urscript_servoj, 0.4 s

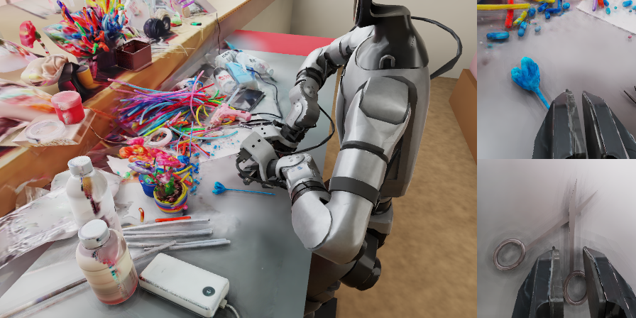R joints -48 -45 78 -29 94 24 -61, 195 -38 15, 42 25 -87, 52 -85 1, 15. L joints -20 61 -61 -40 -61 8 50, 231 57 67, 77 -36 -53, -36 -93 11, 5. Camera 74 593 557, 23 -74 -63, -95 -30 0
servoj([-0.8321, -0.7815, 1.3641, -0.5063, 1.6439, 0.4231, -1.0603]) # right
rq_move(209) # right
servoj([-0.3410, 1.0673, -1.0612, -0.7038, -1.0721, 0.1364, 0.8733]) # left
rq_move(238) # left

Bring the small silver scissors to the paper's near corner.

rq_move(213) # right
servoj([-0.3821, 0.8628, -1.0356, -0.7540, -1.3775, 0.2312, 1.3270]) # left
rq_move(231) # left
